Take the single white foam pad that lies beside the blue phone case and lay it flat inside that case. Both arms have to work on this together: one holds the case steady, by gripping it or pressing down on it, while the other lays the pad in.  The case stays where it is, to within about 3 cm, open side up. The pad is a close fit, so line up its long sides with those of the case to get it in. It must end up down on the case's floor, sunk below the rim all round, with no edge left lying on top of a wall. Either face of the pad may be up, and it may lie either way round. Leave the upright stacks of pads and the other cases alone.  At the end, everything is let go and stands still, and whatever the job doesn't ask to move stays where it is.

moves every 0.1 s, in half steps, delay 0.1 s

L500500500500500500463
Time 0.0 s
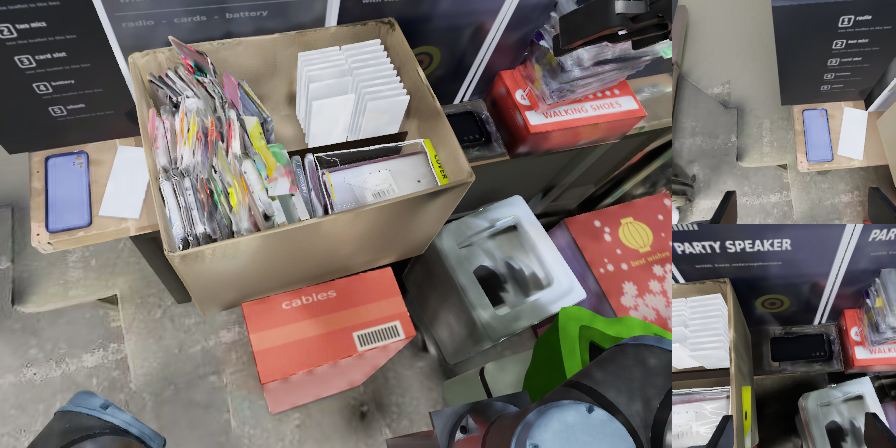C564 R574584343491587548598500518087 L395585307489587548598501521088

L500500500500500500463
L500500500500500500463
hold
L500500500500500500472
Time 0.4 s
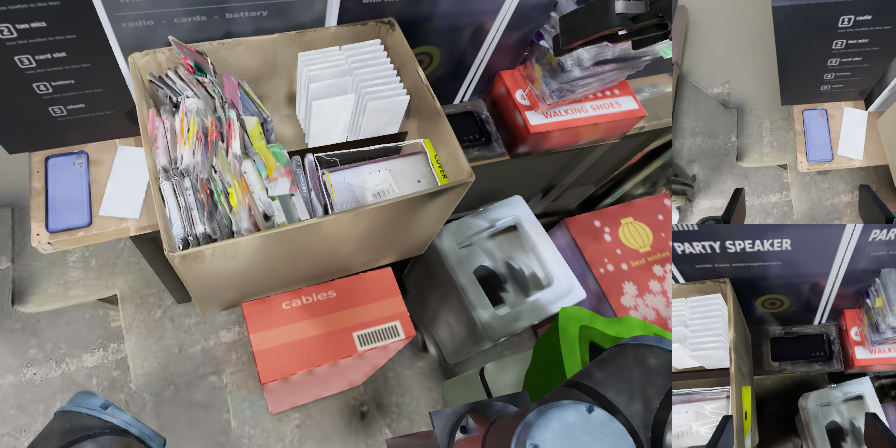C564 R574584343491587548598500518087 L395585307489587548598501521071

L500500500500500500487
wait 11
L499502502
L493504507
L484510516
L474518528502500501500
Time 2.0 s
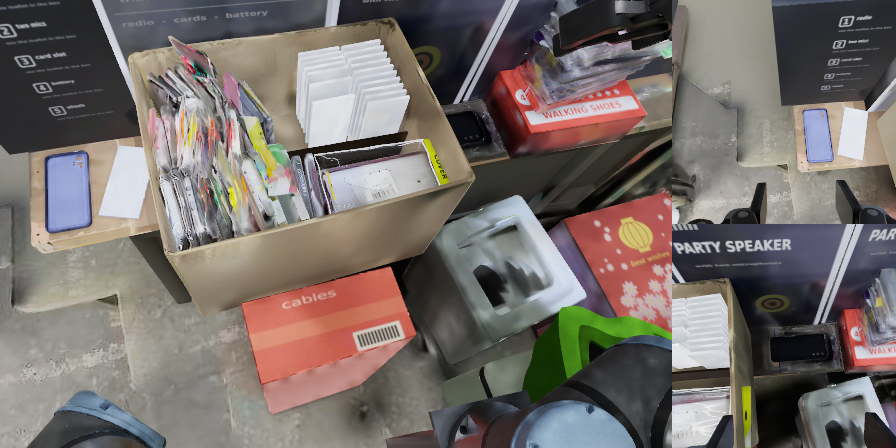C564 R574584343491587548598500518087 L395585307489587549598501521051

L465528542503502502500
L457536553
L449546565505502503500
L444556576507502504500
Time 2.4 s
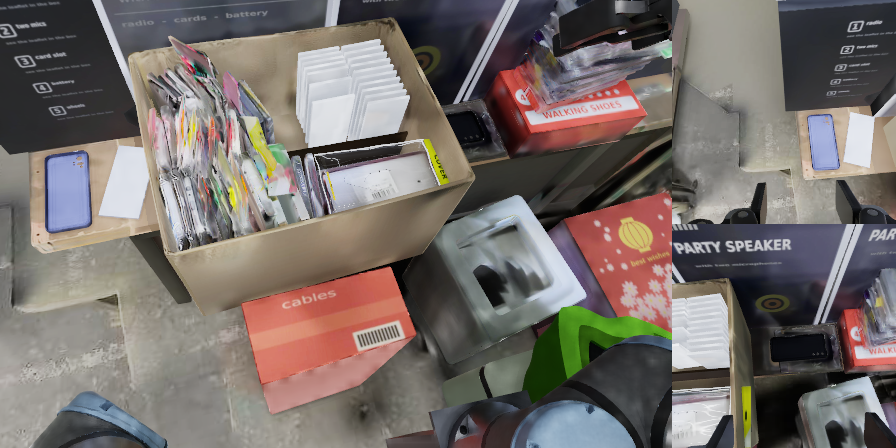C564 R574584343491587548598500518087 L391588312488586549598502520051

L441566588508502506500
L441578595508502506500
L443588604509502504500
L446600609511504505500
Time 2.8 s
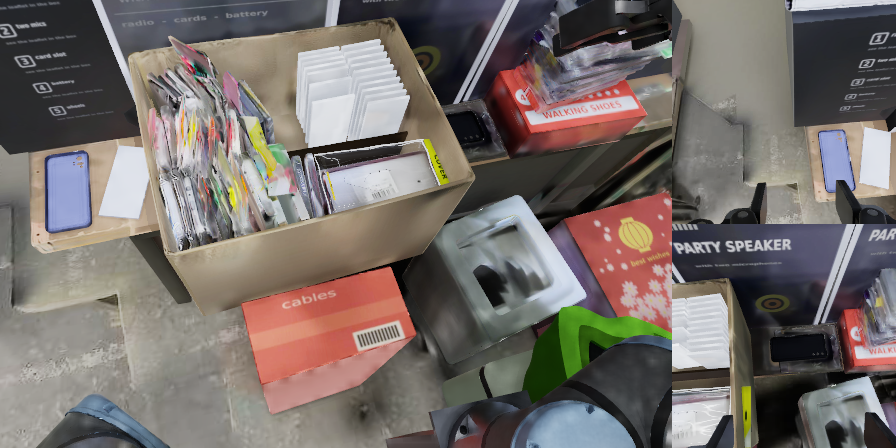C564 R574584343491587548598500518087 L385594320487585552598503520051

L454610611511504505500
L464620615513504506500
L476630614514504504500
L487636612514504504500
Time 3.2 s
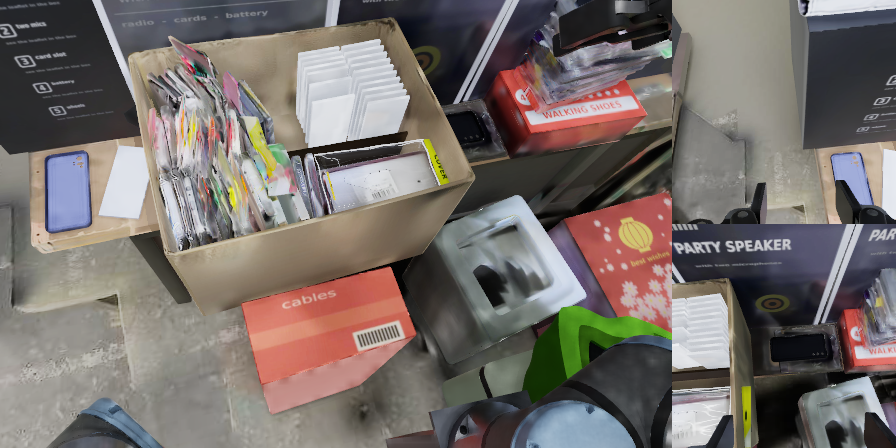C564 R574584343491587548598500518087 L378608335486581556598504518051

L500644608514504504500
L514648601515506503500
L529650594515506503500
L542652584517506504500
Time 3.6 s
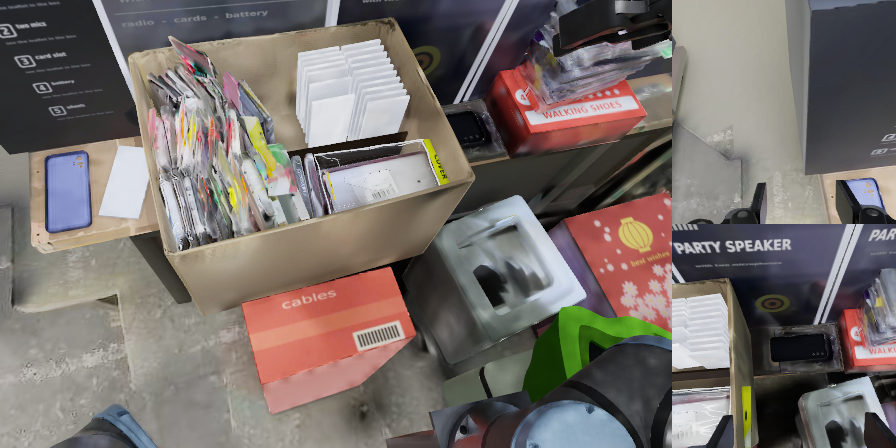C564 R574584343491587548598500518087 L376622347485578561598505517051

L556650574518506502500
L570648561518506502500
L580644549518506502500
L591638537516506501500
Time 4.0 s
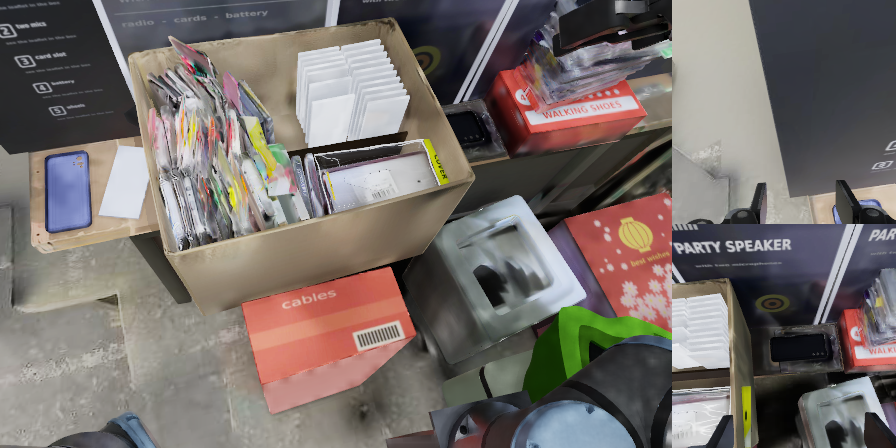C564 R574584343491587548598500518087 L381640357486573566599505515051

L597630524517506499500
L603620511517506499500
L607610499517506499500
L609600489517506499500
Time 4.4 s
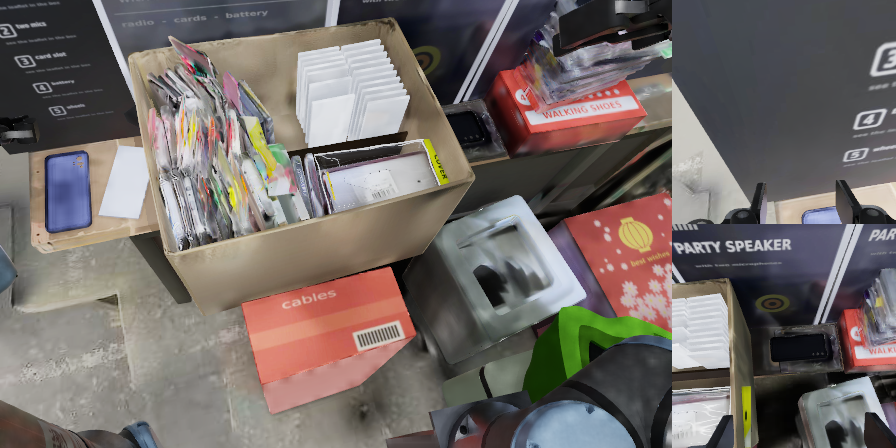C564 R574584343491587548598500518087 L393658362488568573599505512051

L610590480516506498500
L608580471516506498500
L604568466516506498500
L601558461514506497500
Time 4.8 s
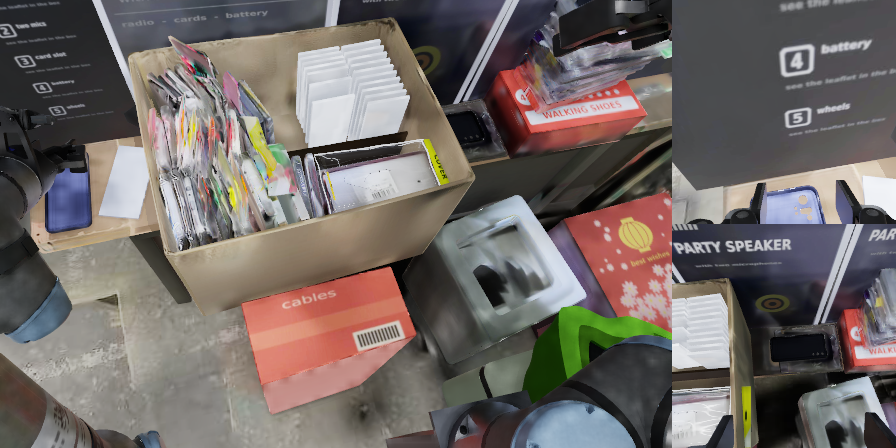C564 R574584343491587548598500518087 L406670360490563577599504510051

L594548460514506497500
L588540458512506496500
L578532459512506496500
L570526460509506497500
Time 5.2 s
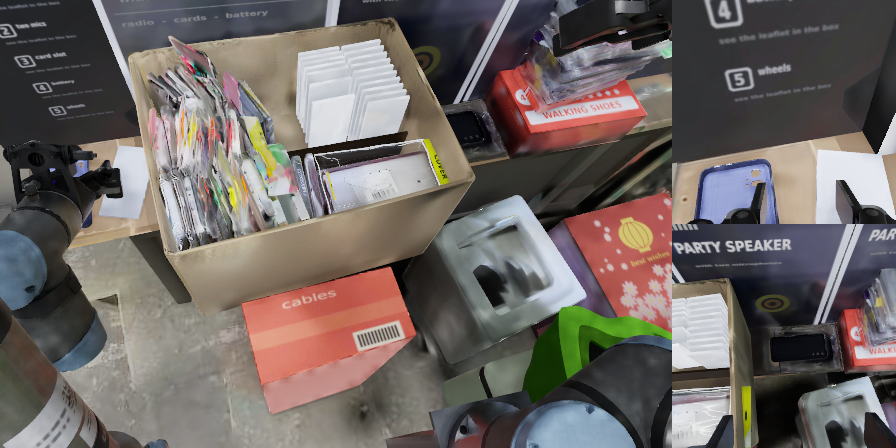C564 R574584343491587548598500518087 L416675356492558581600502508051

L561520464509504497500
L553516468507504497500
L541510475506504499500
L529508481
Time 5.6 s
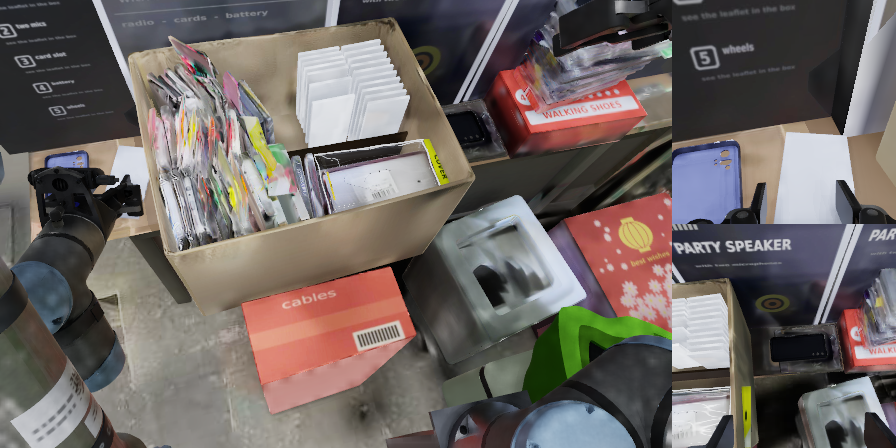C564 R574584343491587548598500518087 L425678351495555583600501506051

L518504488
L510504492
L506502494
L504502498
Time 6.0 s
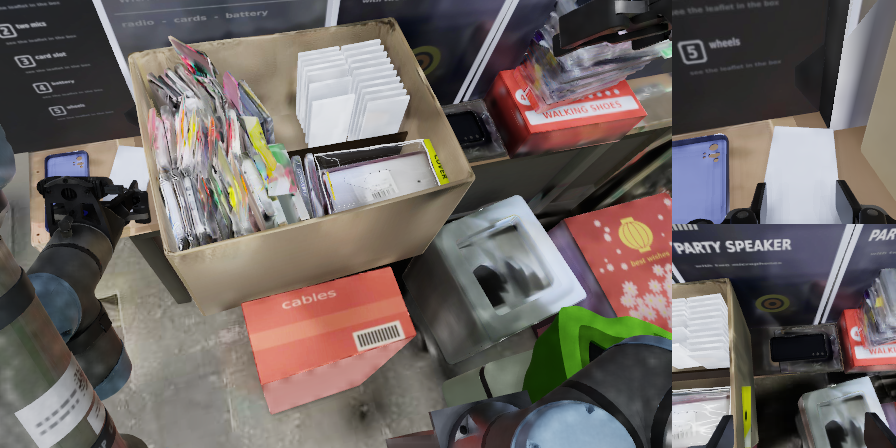C564 R574584343491587548598500518087 L428679350495554584600501505051

hold
hold
hold
L501510506501508498522
L499518512501516498522
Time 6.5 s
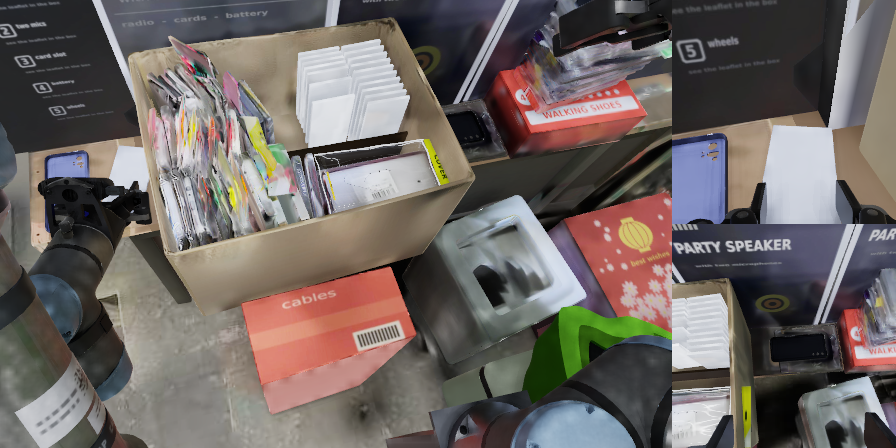C564 R574584343491587548598500518087 L428679350496554584600500505051

L499524516500520500522
L497528515500520500522
L497530512500514500513
L497530508500510500500
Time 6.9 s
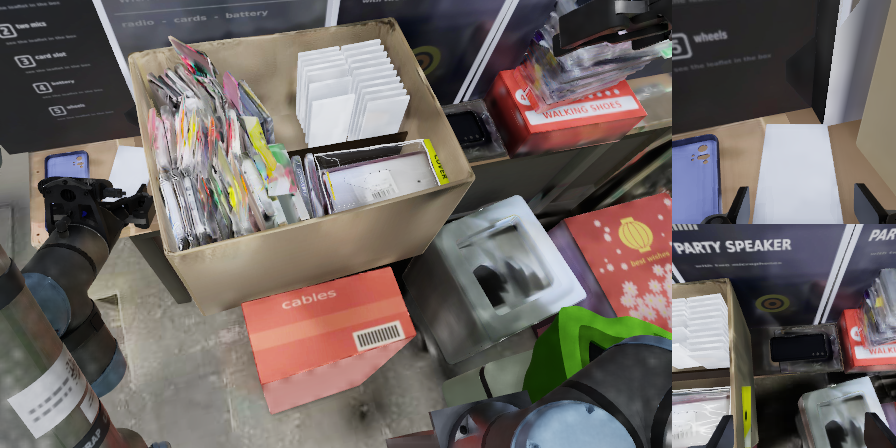C564 R574584343491587548598500518087 L428682351502554584600500498073

L499528504
L498526503
L499520502
L499514502
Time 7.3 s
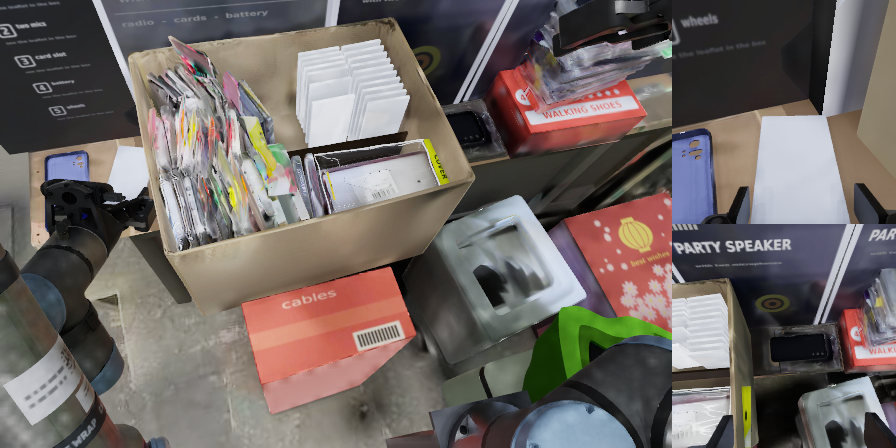C564 R574584343491587548598500518087 L428685352504554584600500495073

L499508502
hold
L499500502500500500460
L499500502500500500460
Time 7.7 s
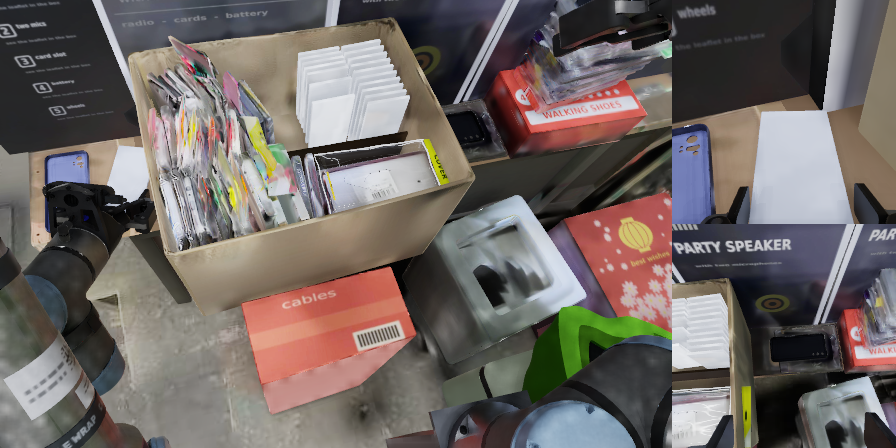C564 R574584343491587548598500518087 L428687352505554584600500495073

L500498500500500500460
hold
L498500499500498500460
L498498499500498500460
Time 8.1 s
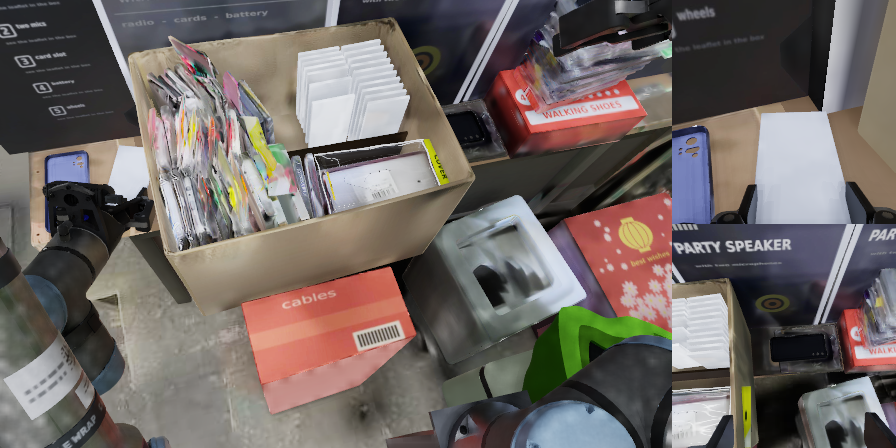C564 R574584343491587548598500518087 L428686352505553584600500494063

L499498497500498500460
hold
hold
hold
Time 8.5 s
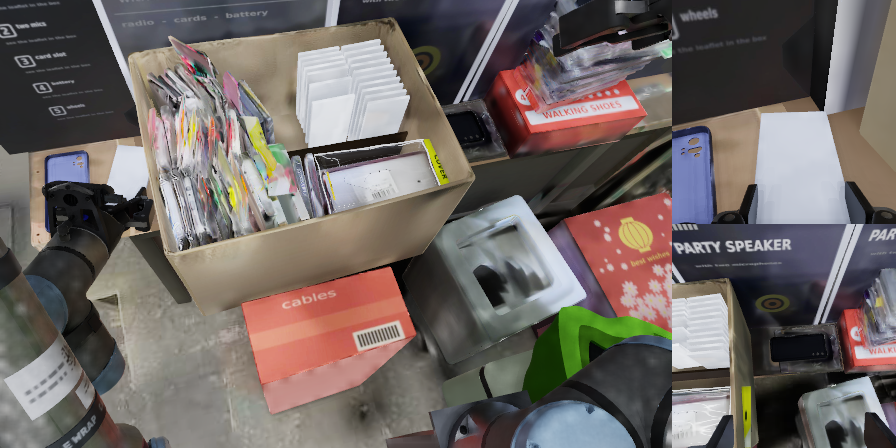C564 R574584343491587548598500518087 L428686352504553584600500495062

hold
L499488497
L501476496
L499464494
L496462488494496501490
L495462479490494501490
L492464473487490501490
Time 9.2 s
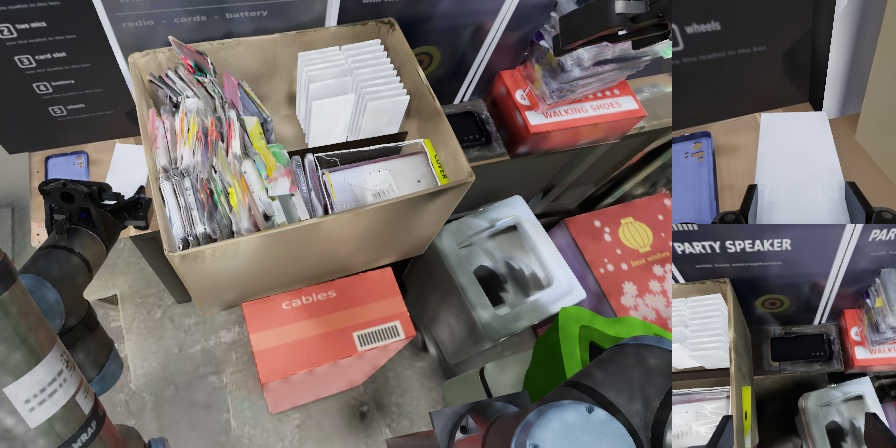C564 R574584343491587548598500518087 L428683351504554584600500496062

L492470473488490499490
L491472470488490499490
L490476469488490499490
L490478469486488500490
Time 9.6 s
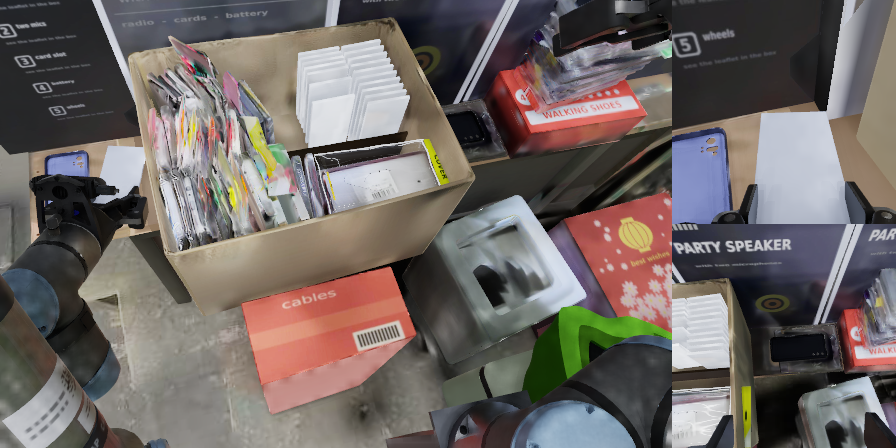C564 R574584343491587548598500518087 L427679347500558581600500500062

L490480469486488500490
L490484472488490499490
L492486473488490499490
L492488476490492501490
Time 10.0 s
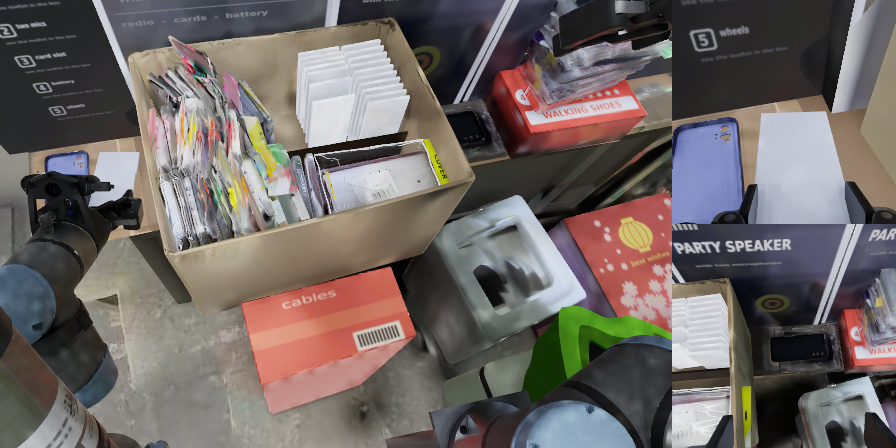C564 R574584343491587548598500518087 L426677344497563578600500504062

L493488478491492499490
L495488479491492499490
L493488481493494500490
L495490482493494500490
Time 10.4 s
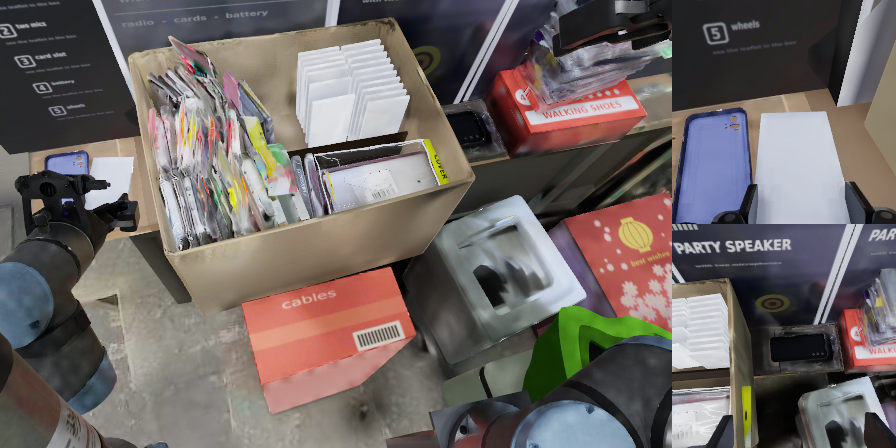C564 R574584343491587548598500518087 L425675341494566575600500508062

L496490485493494500490
L494492487496496499490
L496492488496496499490
L497494491
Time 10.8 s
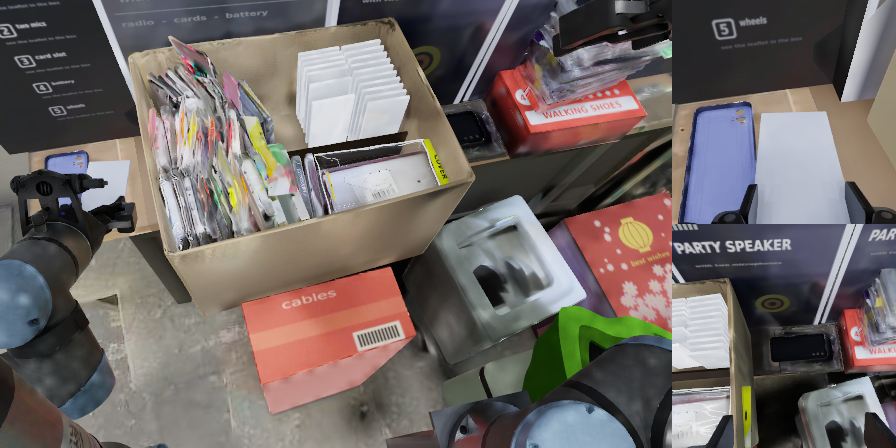C564 R574584343491587548598500518087 L424674339493568573599500510062

L497494491496496499490
L496494492
L496494492
L497494493496498499490
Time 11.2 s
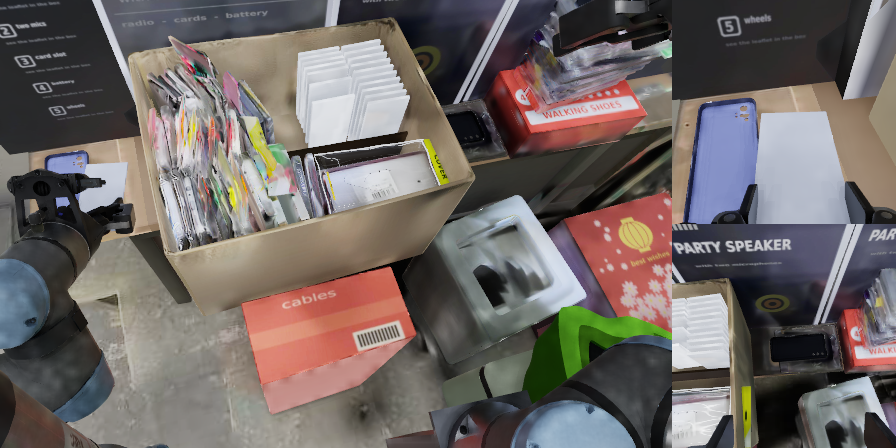C564 R574584343491587548598500518087 L424674338492569572599500512062

L497496493
L497496493496496499490
L497496493
L497496493
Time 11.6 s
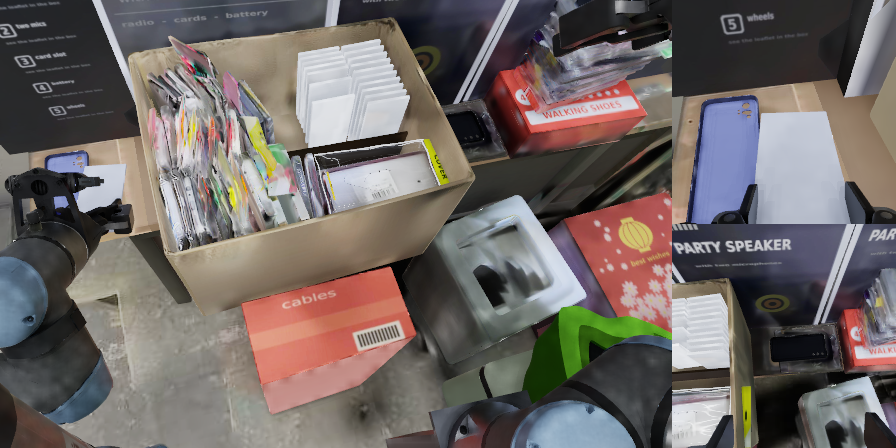C564 R574584343491587548598500518087 L424673337491570571599500513062

L497494493
L497494493497498501490
L497494493
L497496493497496501490
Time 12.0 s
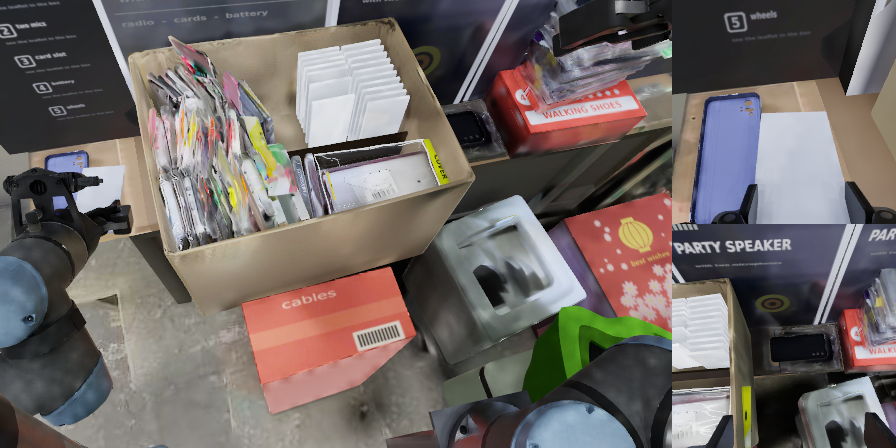C564 R574584343491587548598500518087 L424673336490571570599500514062

L498496496
L499498497
hold
hold
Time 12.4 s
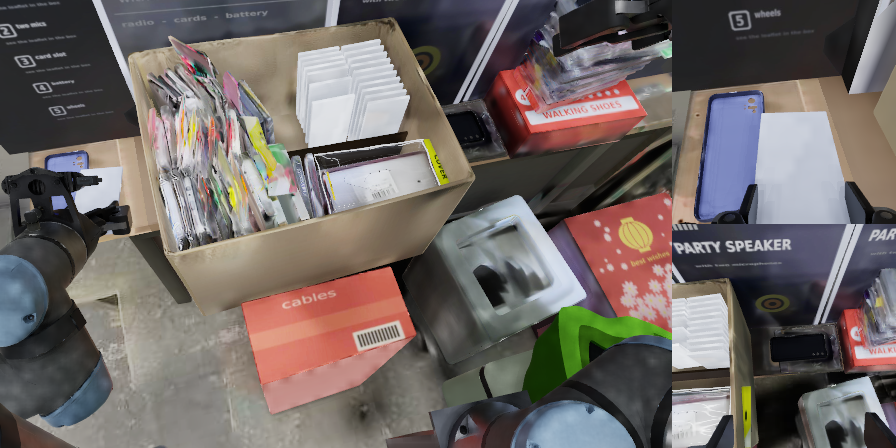C564 R574584343491587548598500518087 L423672335489572569599500515062

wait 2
R496498502500498500500
R487494506499492497500
R471488514497482493500
R451480523496470488500
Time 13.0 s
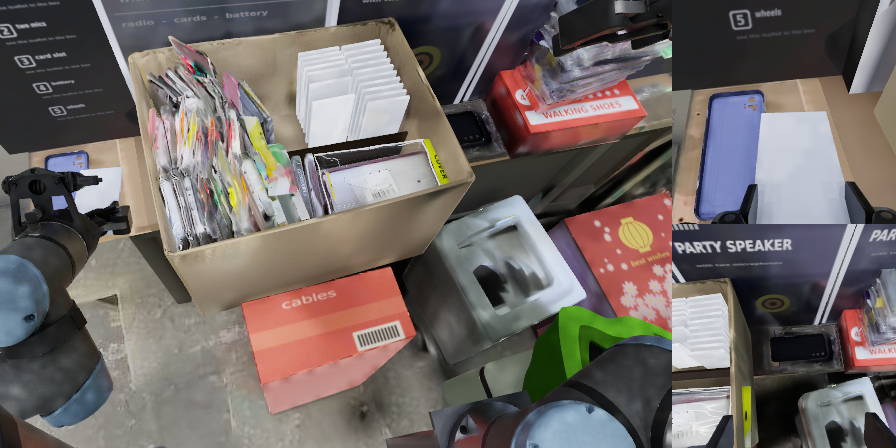C564 R573584343491587548598500519087 L423672335489572569599500515062

R428474531495458482500
R404468539494444477500
R381464545492432473500
R358462550492420468500
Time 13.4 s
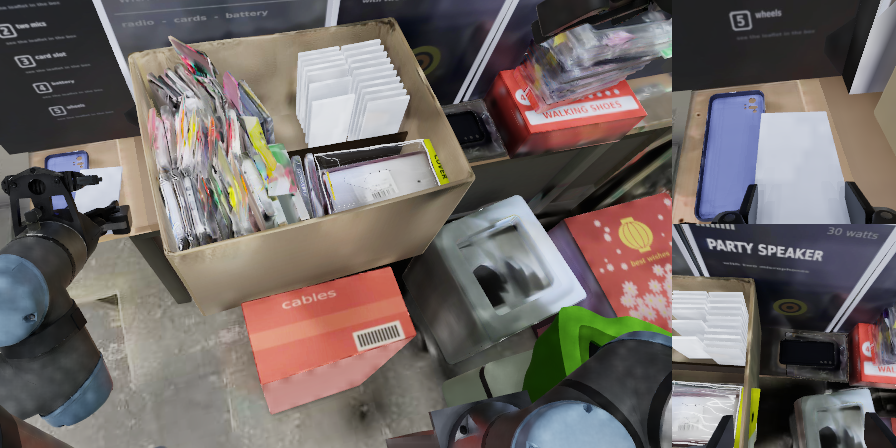C564 R566581346489589545594494535087 L423672335489572569599500515062

R337462552492410466500
R317464551490402464500
R297470547491394463500
R279476542490386462500
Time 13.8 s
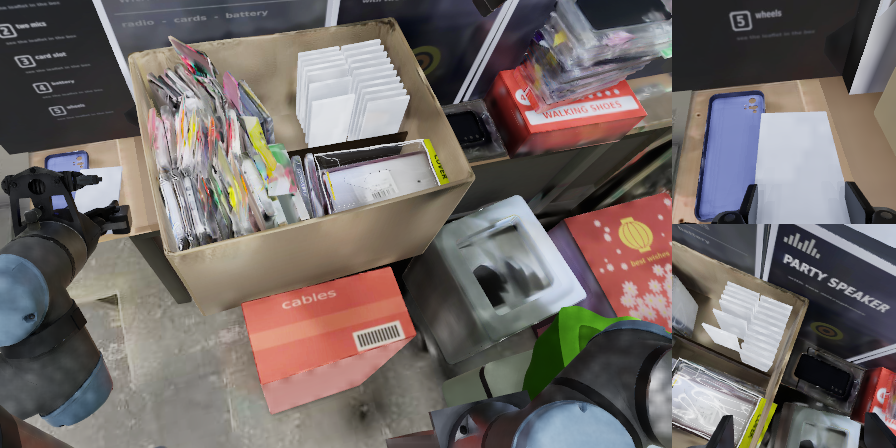C564 R547576353487592537574484566087 L423672335489572569599500515062

R265484535490382462500
R253492524491376463500
R243502510490374464500
R237512497490372464500
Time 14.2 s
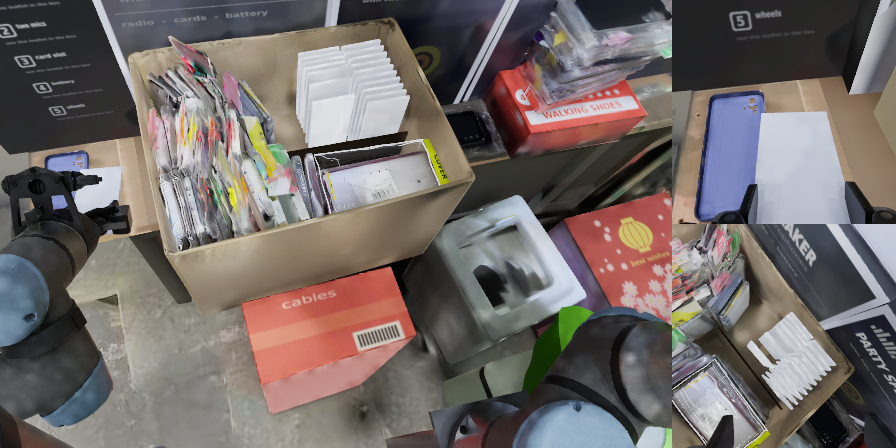C564 R524574357486595528537479590087 L423672335489572569599500515062

R298514492493402474500
R298522482492402476500
R297530472491402477500
R283538461491396477500
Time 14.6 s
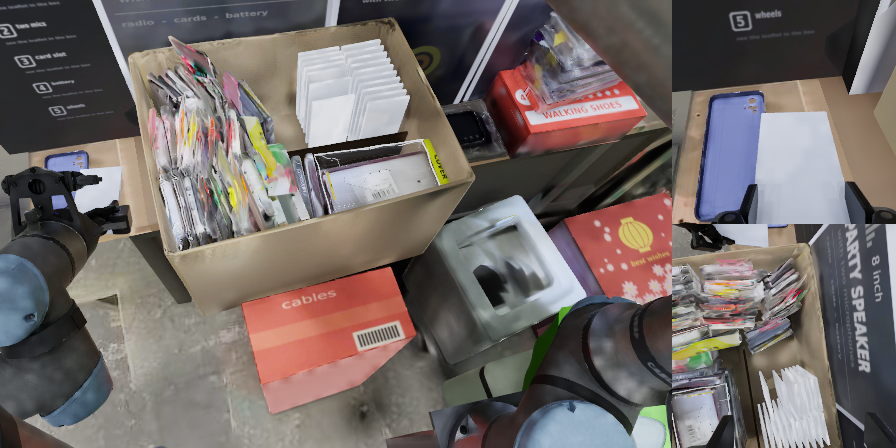C564 R492575357488598517483481597087 L423672335489572569599500515062

R275546448490390476500
R278554436491390477500
R288558428490394479500
R304560422491402482500
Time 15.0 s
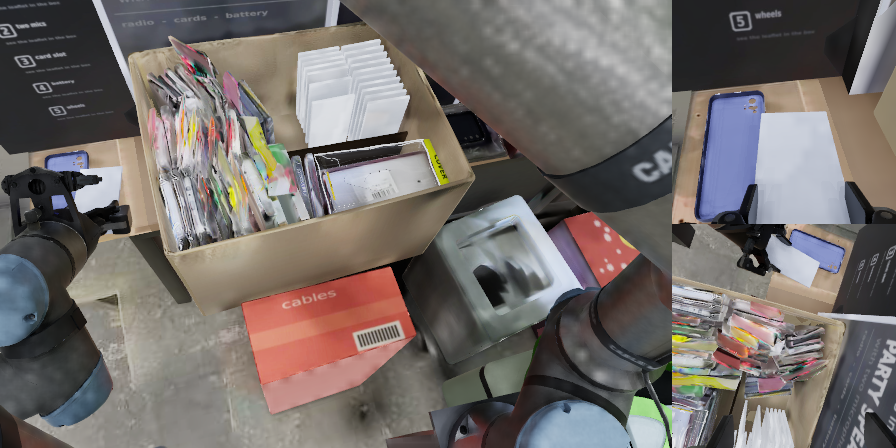C564 R466580352492599509442488580087 L423672335489572569599500515062

R326560422490410483500
R348556425490422486500
R374552433491434489500
R401542443494446491500
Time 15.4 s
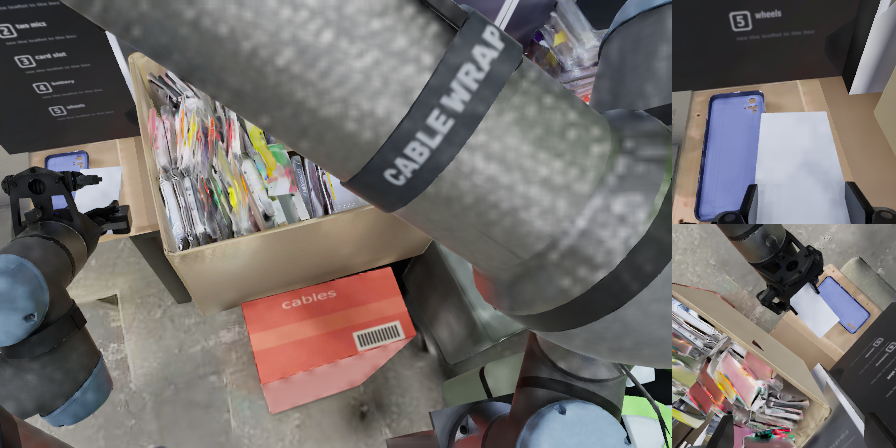C564 R444587343497600503415496553087 L423672335489572569599500515062

R430532458494462494500
R456522473498476496500
R474512485499486497500
R487508491498492499500
